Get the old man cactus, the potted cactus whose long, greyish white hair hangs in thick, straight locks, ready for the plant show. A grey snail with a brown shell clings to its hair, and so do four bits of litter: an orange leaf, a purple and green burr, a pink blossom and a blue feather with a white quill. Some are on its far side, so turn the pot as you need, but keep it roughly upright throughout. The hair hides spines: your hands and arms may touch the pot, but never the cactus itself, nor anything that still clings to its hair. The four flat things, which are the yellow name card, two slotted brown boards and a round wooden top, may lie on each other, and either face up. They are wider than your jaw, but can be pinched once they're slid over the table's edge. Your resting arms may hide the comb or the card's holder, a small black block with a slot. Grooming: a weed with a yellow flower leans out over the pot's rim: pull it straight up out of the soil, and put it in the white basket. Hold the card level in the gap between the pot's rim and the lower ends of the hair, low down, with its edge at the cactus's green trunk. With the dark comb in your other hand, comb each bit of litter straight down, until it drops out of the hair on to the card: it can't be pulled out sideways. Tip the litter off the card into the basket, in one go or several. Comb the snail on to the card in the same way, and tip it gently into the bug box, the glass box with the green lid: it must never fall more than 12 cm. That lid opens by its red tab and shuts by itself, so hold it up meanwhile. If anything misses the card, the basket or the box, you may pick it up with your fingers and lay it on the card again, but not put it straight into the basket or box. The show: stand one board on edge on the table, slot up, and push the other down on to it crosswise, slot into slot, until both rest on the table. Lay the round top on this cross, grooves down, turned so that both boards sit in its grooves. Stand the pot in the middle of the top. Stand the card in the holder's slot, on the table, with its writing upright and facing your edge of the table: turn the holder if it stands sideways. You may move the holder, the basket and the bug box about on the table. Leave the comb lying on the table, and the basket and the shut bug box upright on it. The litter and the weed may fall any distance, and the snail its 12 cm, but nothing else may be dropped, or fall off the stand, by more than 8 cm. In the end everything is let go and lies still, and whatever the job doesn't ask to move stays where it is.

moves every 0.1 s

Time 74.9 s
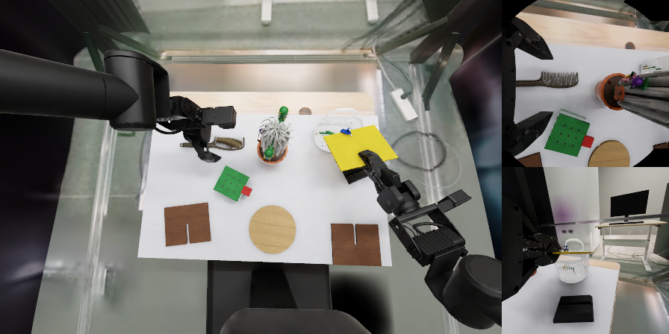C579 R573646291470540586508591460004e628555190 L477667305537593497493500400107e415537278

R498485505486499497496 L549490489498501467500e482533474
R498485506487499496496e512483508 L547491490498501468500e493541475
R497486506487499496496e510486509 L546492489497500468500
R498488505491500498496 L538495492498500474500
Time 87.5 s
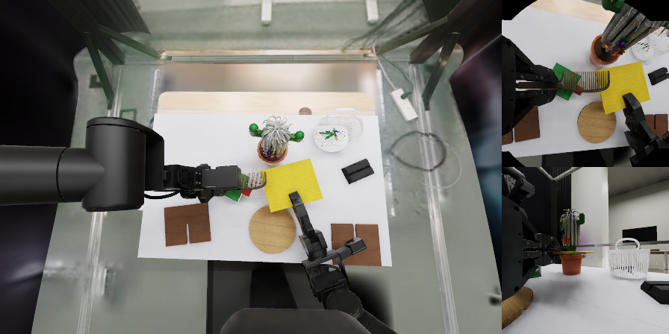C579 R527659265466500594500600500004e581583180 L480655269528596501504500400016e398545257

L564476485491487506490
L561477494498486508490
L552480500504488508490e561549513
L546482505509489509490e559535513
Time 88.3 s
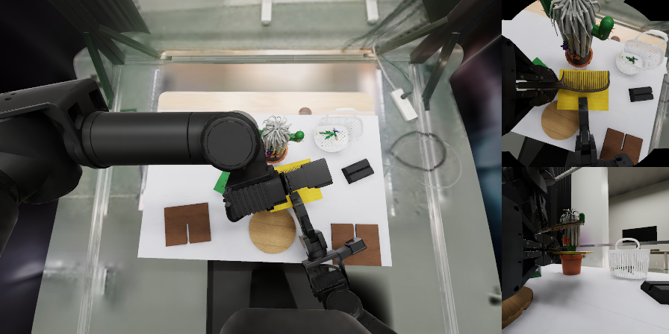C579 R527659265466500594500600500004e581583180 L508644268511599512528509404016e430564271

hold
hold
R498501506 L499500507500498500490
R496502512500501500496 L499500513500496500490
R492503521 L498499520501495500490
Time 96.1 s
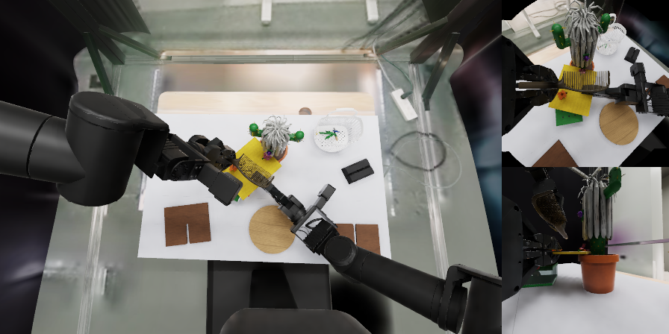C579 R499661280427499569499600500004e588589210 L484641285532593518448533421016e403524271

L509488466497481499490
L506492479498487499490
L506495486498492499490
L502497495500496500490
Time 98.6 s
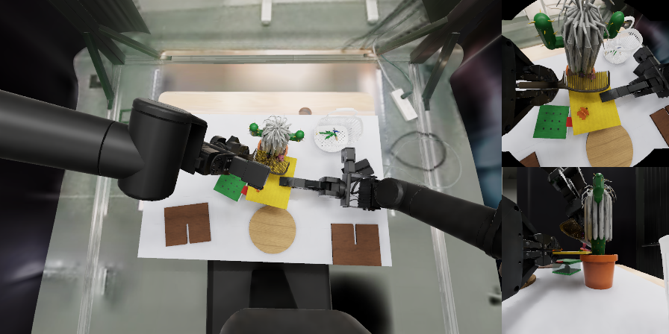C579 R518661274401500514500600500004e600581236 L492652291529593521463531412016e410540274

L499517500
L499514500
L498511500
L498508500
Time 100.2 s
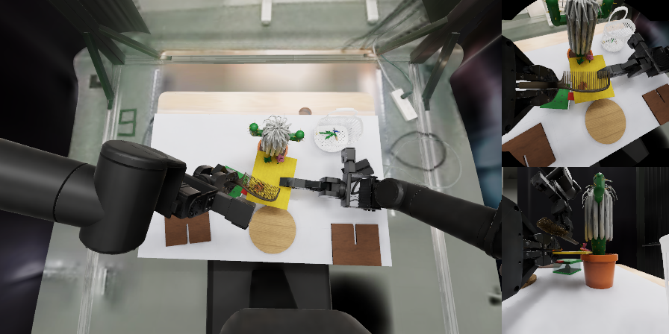C579 R518661274401500514500600500004e601581235 L485648273529593521463531412016e402540266

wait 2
R498499493
R496499487
R496498475499501500496
R496497467
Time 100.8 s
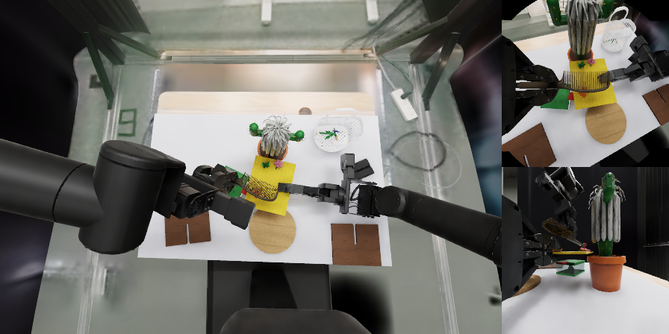C579 R516660268401500515500600501004e604580231 L484648273529593521463531412016e402540266

R513495472499506500496
R530493482499512500496
R542494493499514499496 L497502503499499500490
R542494498499514500496 L494505507498498501490
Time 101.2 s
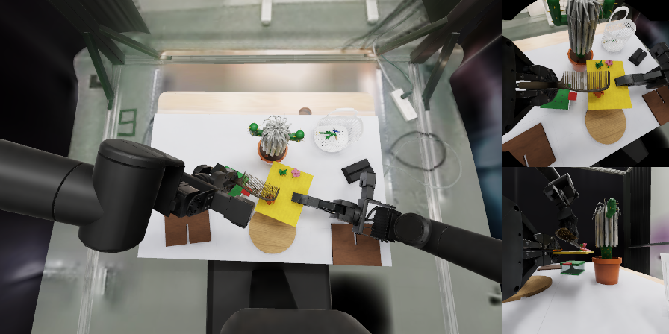C579 R528657263405500531500600500004e614576221 L484648274529594520464530412016e401540266

R540493511500514500496 L483511517496495503490
R537495517499512500496 L478514525495492504490
R534494525500511500496 L469519537495489507490
R531495529500510499496e506495493 L466523540493488508490
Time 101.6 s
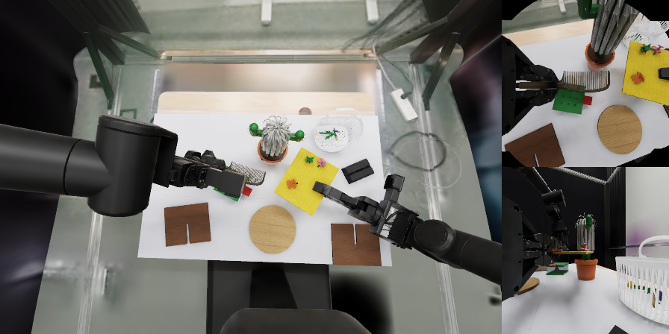C579 R543654271412500547500600500004e618572217 L473656284519597514473519406016e401538266

R529495532500509499496e504497495 L464524544493488508490
R529496534500509500496 L464524544493488507490
R528497533499509500496 L464524543493488508490
R526497532500508499496 L464524542492488508490
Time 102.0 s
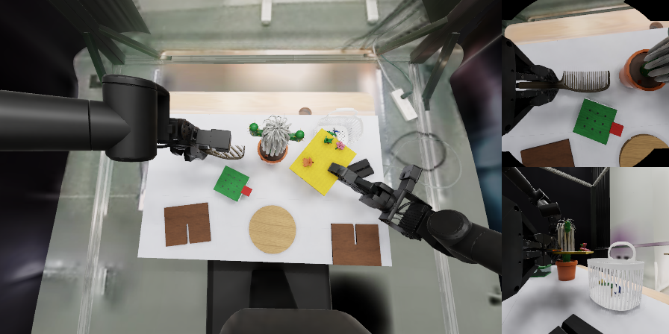C579 R554652284419500558499600499004e619571217 L458666300506600504488505401016e406540270

R519497523500505499496 L473527533494490506490e518517509
R513498515500504499496 L479530526496492505490e519522505
R506500507 L492529509497496502490
R502501503 L499524503
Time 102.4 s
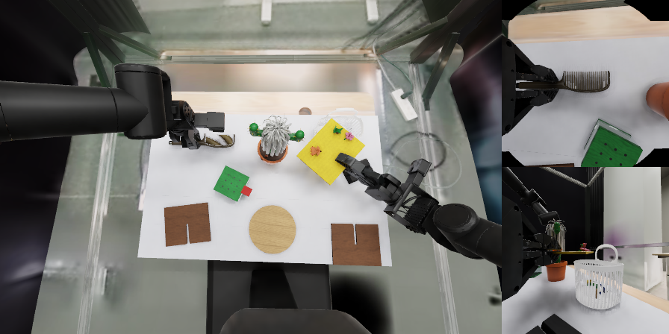C579 R558651290421500562500600500004e620570217 L450677309500600500497500400016e413547272

L502517499
L502511499
L502505501
L502502500
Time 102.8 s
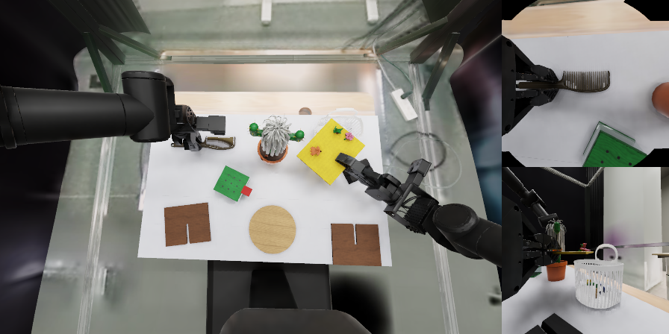C579 R558651290421500562500600500004e620570218 L450680309500600499497499400016e415549272

L502501500
L502501500
L502501501
L502501501
L502501500
L502501500
L502501500
L502501500
L502501500
L502501500
L502501500
R500498500498500503496 L502501500500501500527
R500496500497500506496 L502501500500501500527
R501493501494500509496 L502494500500500500522
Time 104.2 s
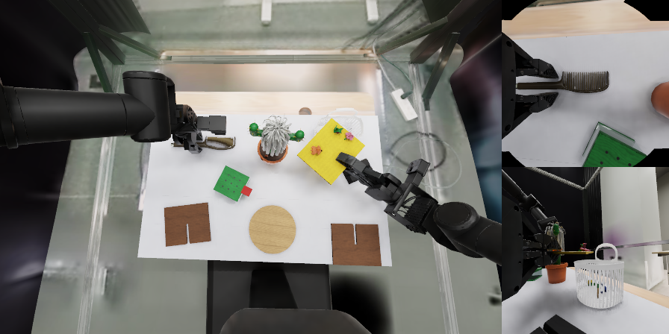C579 R558650290422498562494600496004e619571218 L451680309500600500496500400036e414549272

R501491500492500512496 L501488499500500500509
R502490501492500512496 L502474495501498497500
R502492502491500512496 L503464490502496496500
R503491503492500513496 L509462473505489488500
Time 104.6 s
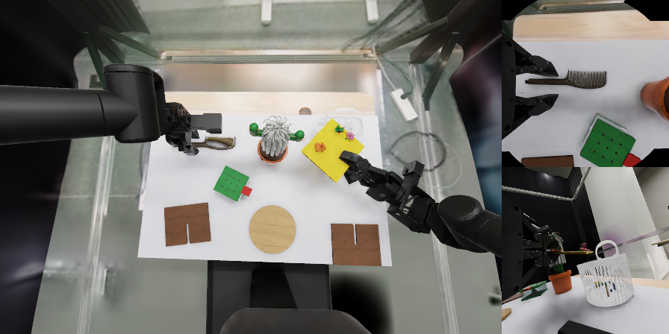C579 R559646290423491563475595483004e618572221 L451670305506600503502503400041e406543267

R503491503492500513496 L518464458507484480500
R503492503491500512496 L515471443507481477500
R504492503492500512496 L519474442507480476500e458489427
R504492504492500513496 L517486439506480476500
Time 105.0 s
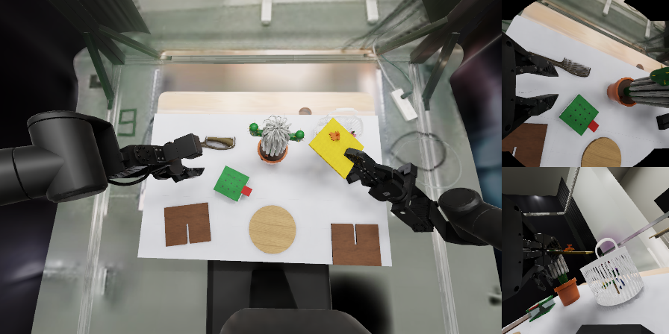C579 R561642291425484564458586472004e615574226 L459658286535591522531511406042e388539243

R504493504491500513496 L517495438507480477500
R503496503494500508496 L513508435505480478500
R501498502497500503496 L513517435504481478500
L508521445503485483500
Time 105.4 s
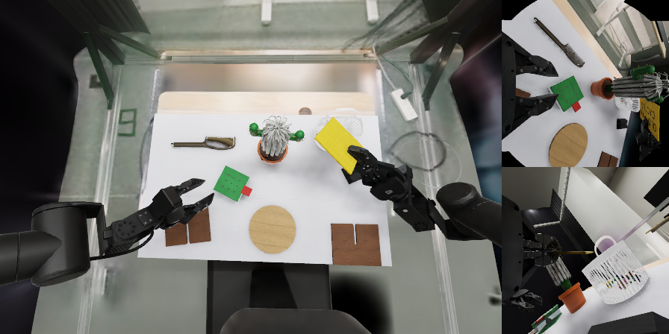C579 R561641292427481566449579466004e611576229 L465659266553572545560506420042e385542230

L508520452502489487500
L505513469501493492500
L504510477500496495500
L502504491500498497500
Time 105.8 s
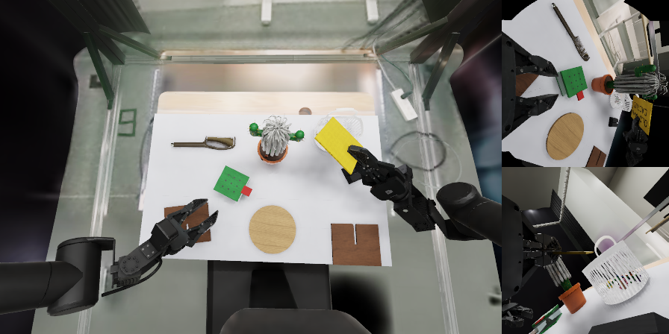C579 R561641292427481566449579465004e611576229 L467663255556564553568501427042e389552228

L502503495e501503494
Le499500495
hold
hold
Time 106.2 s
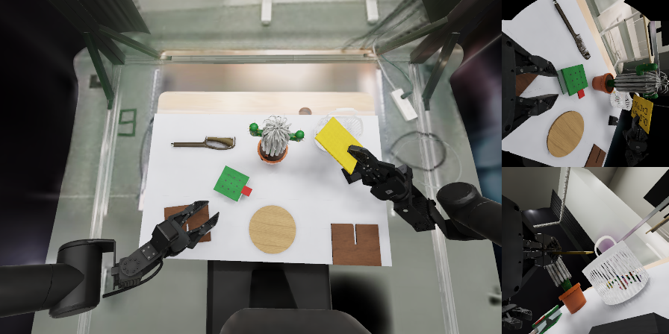C579 R561640292427481566449579465004e613575228 L467663254557564552568500427042e389552227

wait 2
R503497497498499497496
R506494495496498495496
R516486489491497488496
R520480484487495482496
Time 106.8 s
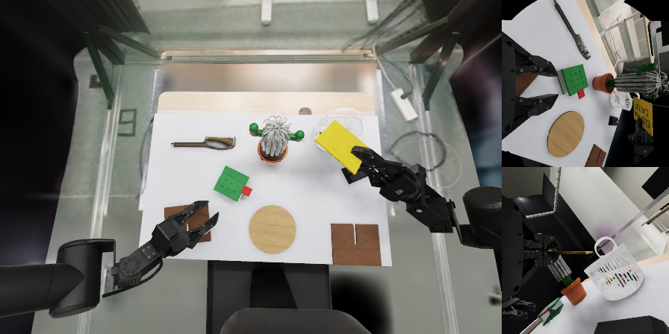C579 R565638290423499564461581455004e624563222 L467663254557564552568500426042e389552227

R528474477484493477496
R527474475482492474496
R525483479482492472496
R522493484483492471496
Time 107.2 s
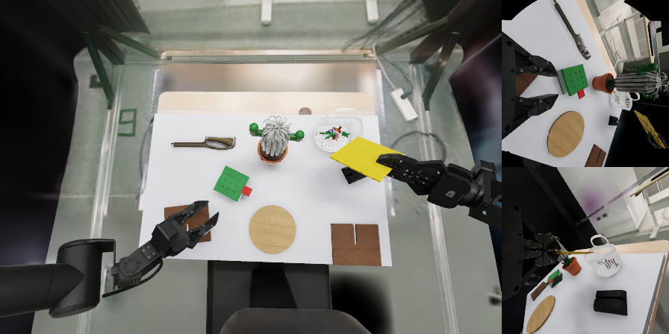C579 R576632281426545549499573431004e641529217 L467663254557564552568500426042e389552227

R517508493485492471496
R514519501487493470496
R509522507486495472496
R506521509484497473496
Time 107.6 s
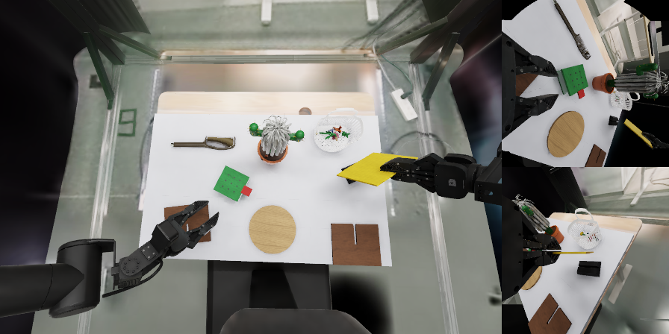C579 R584642279452584526534545417004e642521218 L467663254557564552568500426042e389552227

R502517513483499475496
R498514514482501477496
R496510516486503482496
R493507516489503487497
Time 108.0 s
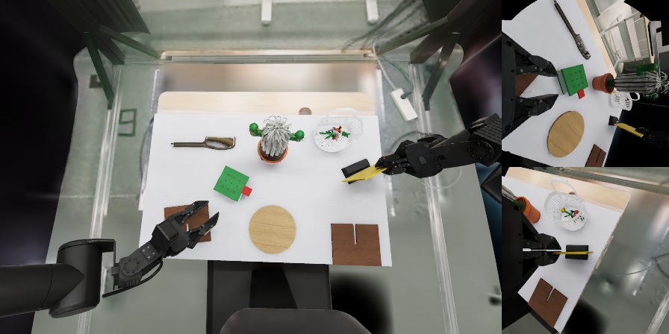C579 R586649281483599501541508409004e639538223 L467663254557564552568500426042e389552227

R497505512493502491496
R498504510496502494496e489525506
R501502505498501497496e494514501
R498501503
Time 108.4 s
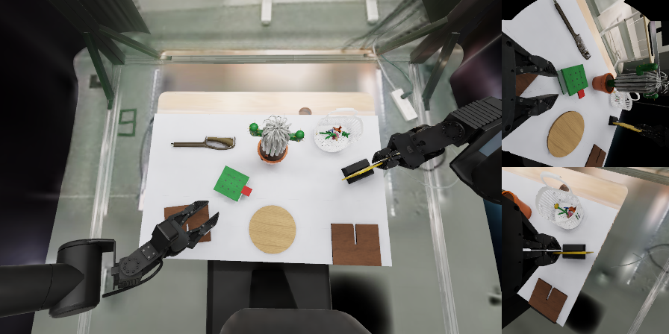C579 R585650283490599495541500409004e635548226 L467663254557564552568500426042e389552227

hold
hold
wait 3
R501505502501502500496
R500508503501503500496
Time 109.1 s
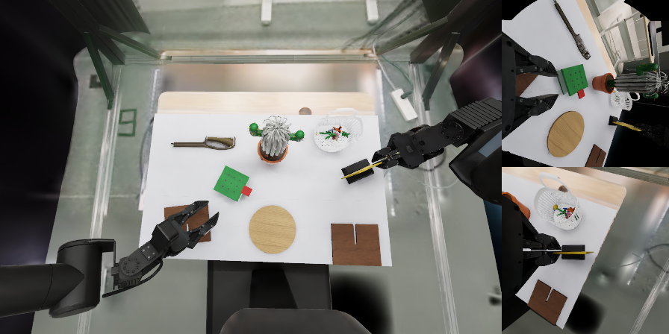C579 R585651284490599497539501408004e635548225 L467663254557564552568500426042e389552227

R500509500
R500509499
R500506499
R499502499
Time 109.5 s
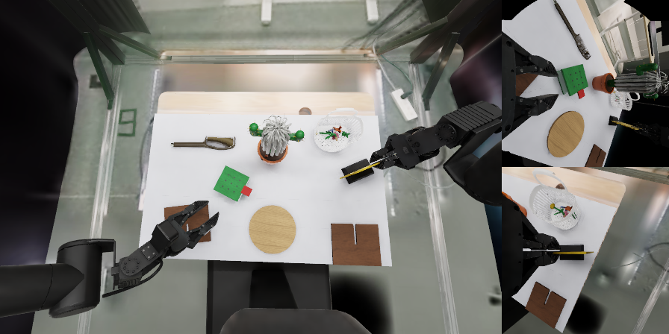C579 R585653284490599497538501407004e634550226 L467663254557564552568500426042e389552227

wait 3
R499502499
R499503498
R499505498
R500507499
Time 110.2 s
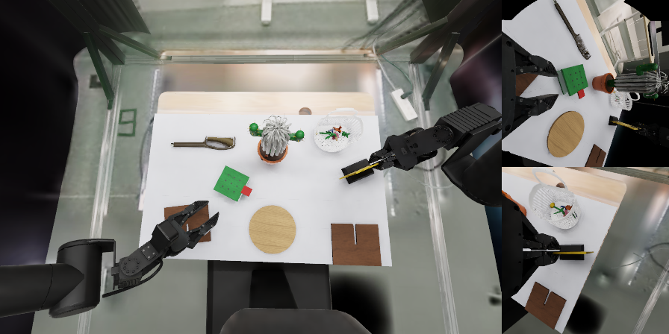C579 R585655284490599497538501407004e633551225 L467663254557564552568500426042e389552227

R500507499
R500506499
R500503499
hold
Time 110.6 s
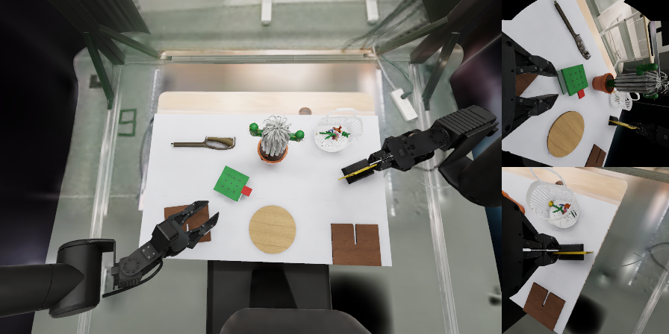C579 R585656284490599497538501407004e633552226 L467663254557564552568500426042e389552227

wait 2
R500503500
R500506500
R500504500500506500496
R499501500500512500496
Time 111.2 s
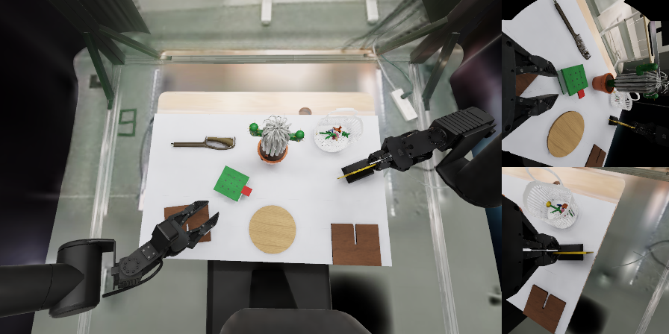C579 R585658284490599497532501405004e632553225 L467663254557564552568500426042e389552227

R499501499500513500496
R499501498500513500496
R498501498500514500496
R498501498499514500497
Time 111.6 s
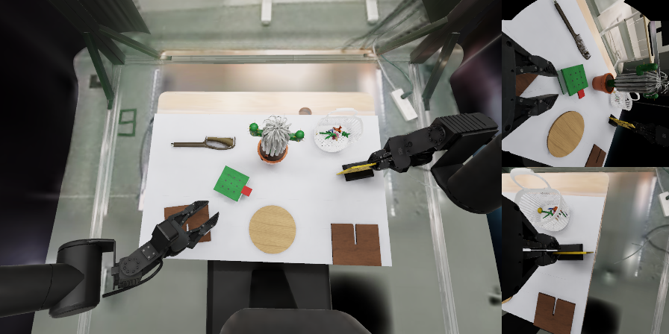C579 R585658284490600499513501401004e632554224 L467663254557564552568500426042e389552227

R498501499500513501497
R498501499500513501497
R498502499500510500497
R498503498499507500497e494511494
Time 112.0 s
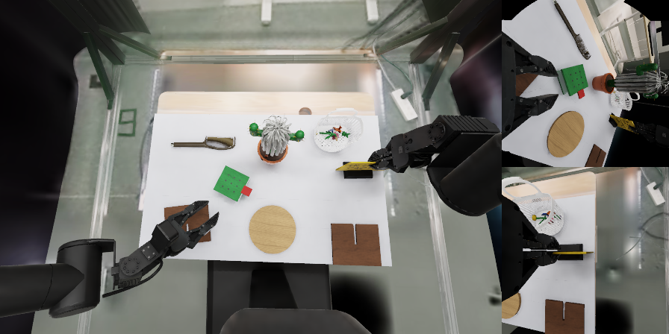C579 R585658285490600501497501400004e630557223 L467663254557564552568500426042e389552227

R498503497499504501497e496508494
R499503497
R499503497
R499503497
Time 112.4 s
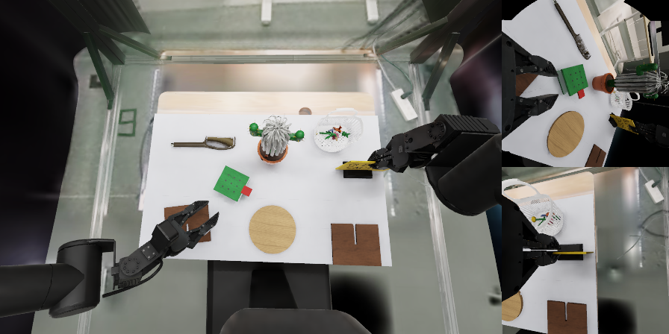C579 R585658285490599502494501400004e629558222 L467663254557564552568500426042e389552227

R499503497
R499503497
R499503497
R499503497
R499503497
R499503497
R499503497
R499503497
R499503497
R499503497499500500540 L497500500498498502518
R499503497499500500540 L495501501496496503518
R500495498500500500540 L490502504490490504513
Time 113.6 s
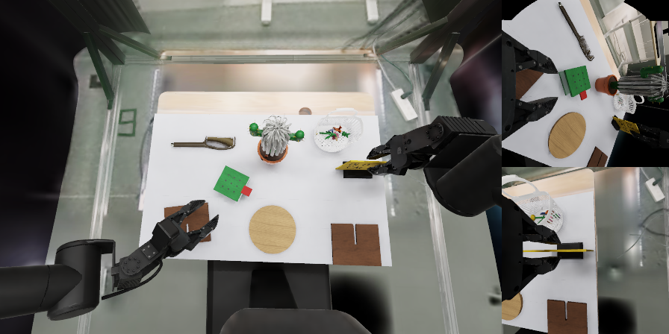C579 R585658284490599501495500400034e630558222 L465665254551569551572498430057e388550227

R501487500500500500531 L485503506485486506505
R502475499500500500519 L483502508482482508500
R503465499501499500510 L481502509479480510500
R501463490501488499500 L481501510478480510500
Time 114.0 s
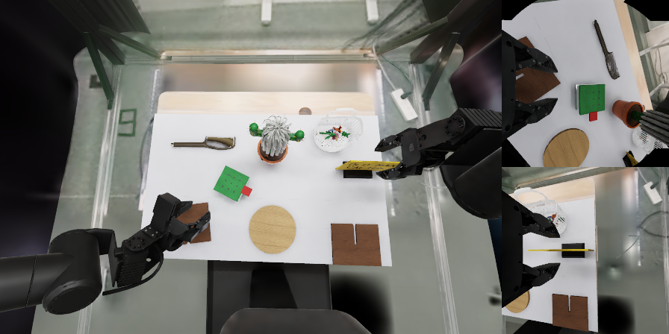C579 R585648283490599501498501400059e633552221 L456668254527589537589492455059e385544228

R499465479501477499500e518466491 L481500513479480510500
R497475471501471498500e517462490 L481501514480480509500
R496483467501468498500 L482501514481481509500
R494491465501467498500 L485502513485485508500
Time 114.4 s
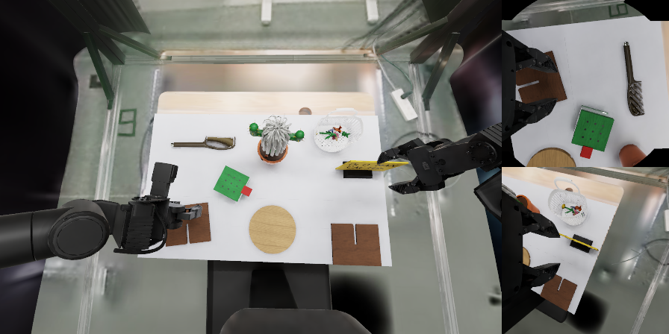C579 R583638272492600500540503408059e639537219 L447669256506599511599496485059e386543234

R496496465501467497500 L488502513488488506500
R494508463500467498500 L491502509492492504500
R495517464500468498500 L494501509496495503500
R495532463499469498500 L498501503498497502500
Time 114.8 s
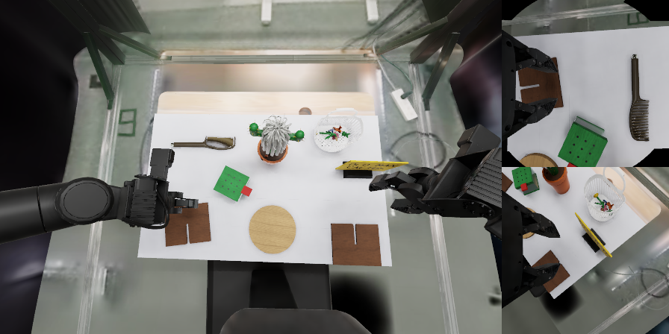C579 R581642259496600499579503439059e641533217 L444669258500600500600500496059e388545238

R495543464500468498500 L500500503
R494549465500470499500
R494550465499471499500
R495543472499476498500
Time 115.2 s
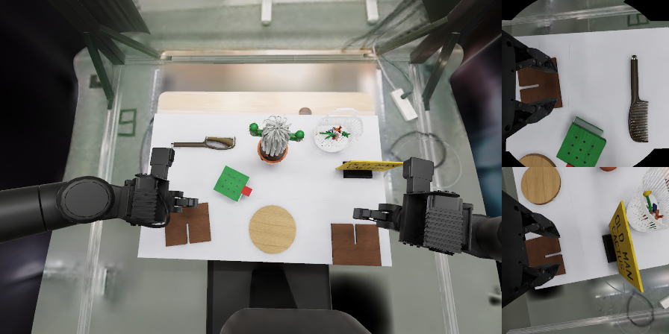C579 R579662245499600499598501480059e637544214 L444669258499600500600501496059e388545238

R495534478500481499500
R496522488501488500500
R498513492500493499500e494511494
R499506498500497500500
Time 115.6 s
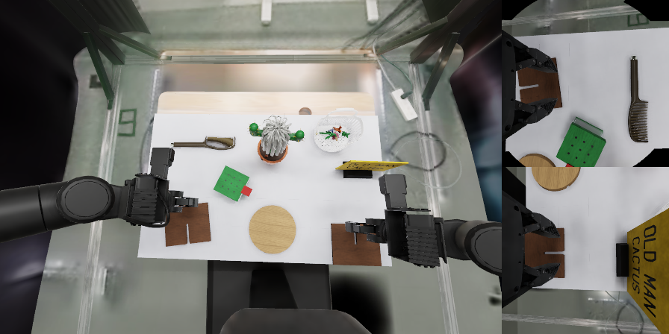C579 R578670240500600499600500496059e635550212 L444669259499600500600501497059e388545238

R500502499
hold
hold
hold
L500506503
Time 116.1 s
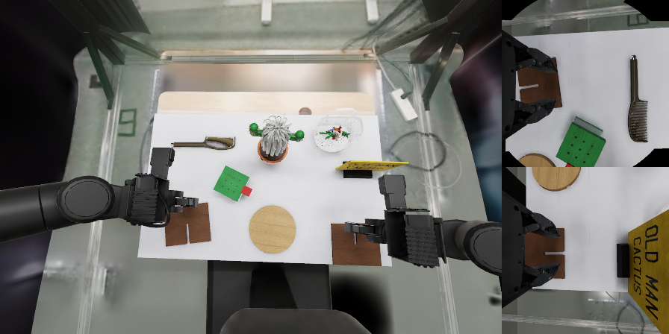C579 R578670240500600499600500496059e634551212 L444670259499600500600501497059e388546239

L500512506
L499521509499501499500
L499527510
L497524507
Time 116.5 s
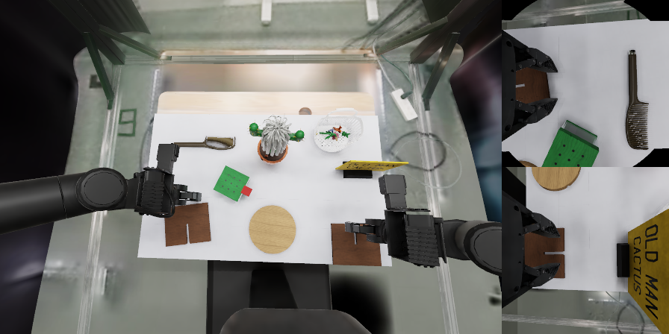C579 R578670240500600499600500496059e634551212 L444678263501600500600499496059e392550242

L498518502
L498511498
L499507497
L499505497
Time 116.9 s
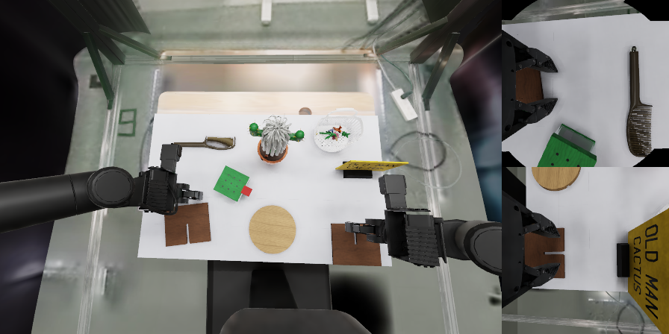C579 R578670240500600499600500496059e634551212 L444682264500600500600500496059e394553243

L499504497
L499503497
L499502497
L499502497
L499502497
L499502497
L499502497
L499502497
L498502497
L498501497
L499501497
L499502497
L498502497
L498501497
R500505504 L498501495
